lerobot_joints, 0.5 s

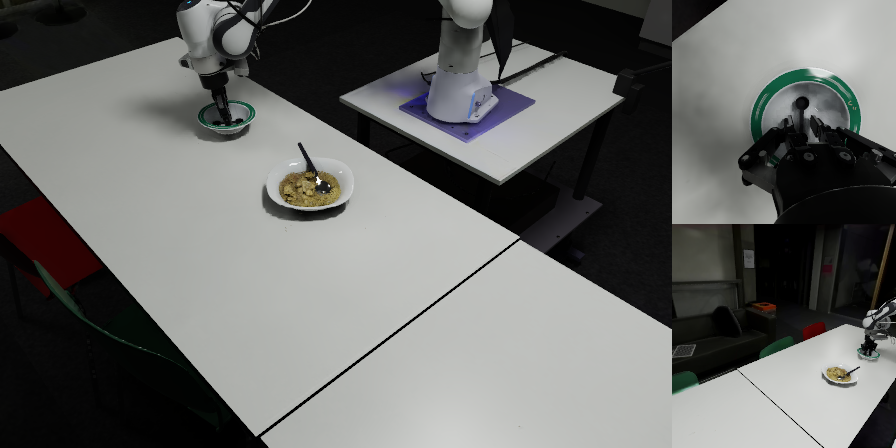R joints -48 45 10 -93 -10 128 -2, 491 -411 30, -14 8 -99, 51 86 0, 35. Camera 1289 896 909, -52 -56 -65, -73 68 0
{"j1.pos": -47.8, "j2.pos": 45.4, "j3.pos": 9.8, "j4.pos": -93.2, "j5.pos": -10.2, "j6.pos": 128.4, "j7.pos": -2.3, "grip.pos": 40}

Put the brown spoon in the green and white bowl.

{"j1.pos": -48.3, "j2.pos": 41.3, "j3.pos": 10.4, "j4.pos": -94.9, "j5.pos": -9.3, "j6.pos": 126.0, "j7.pos": -2.0, "grip.pos": 40}
